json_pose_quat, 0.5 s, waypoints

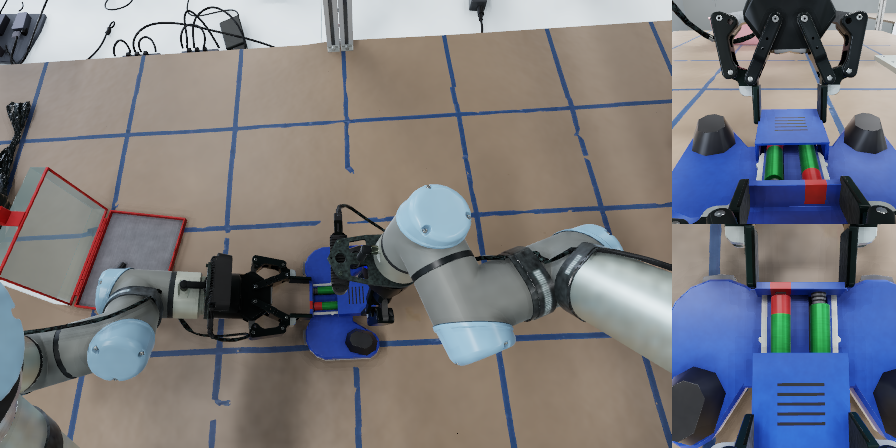R 388 -26 56, -1 26 -97, 100 1 -1, 61. L 388 75 50, 1 -95 -30, -100 -1 0, 62. Camera 171 -12 823, 42 4 -91, -3 -100 -6
{"right": {"position": [0.388, -0.026, 0.056], "rotation": [0.093, -0.699, -0.704, -0.089], "gripper": 0.061}, "left": {"position": [0.388, 0.075, 0.050], "rotation": [0.416, 0.574, -0.568, 0.418], "gripper": 0.062}}

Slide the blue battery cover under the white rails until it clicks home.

{"right": {"position": [0.389, -0.010, 0.056], "rotation": [0.093, -0.699, -0.703, -0.089], "gripper": 0.021}, "left": {"rotation": [0.415, 0.574, -0.569, 0.418], "gripper": 0.022}}
